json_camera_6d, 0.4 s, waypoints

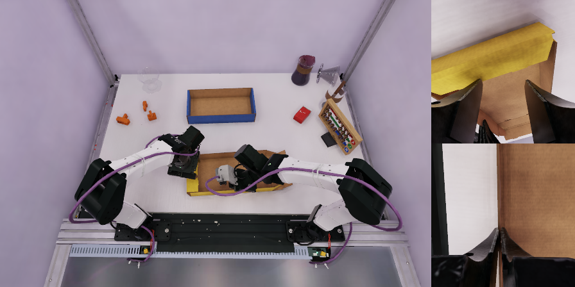R 85 172 960, -54 44 71, -6 -87 49, 3. L -78 98 990, 0 30 95, 17 -94 29, 53. Camera 966, -2 -49 -87
{"right": {"position": [0.085, 0.172, 0.960], "rotation": [-0.836, -0.225, -0.500, -0.059, -0.869, 0.490], "gripper": 0.003}, "left": {"position": [-0.078, 0.098, 0.990], "rotation": [-0.985, -0.163, 0.055, 0.172, -0.941, 0.292], "gripper": 0.053}}

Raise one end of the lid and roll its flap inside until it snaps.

{"right": {"position": [0.082, 0.161, 0.972], "rotation": [-0.839, -0.250, -0.484, -0.001, -0.888, 0.460], "gripper": 0.000}, "left": {"position": [-0.088, 0.087, 1.002], "rotation": [-0.991, -0.134, -0.008, 0.112, -0.857, 0.503], "gripper": 0.047}}
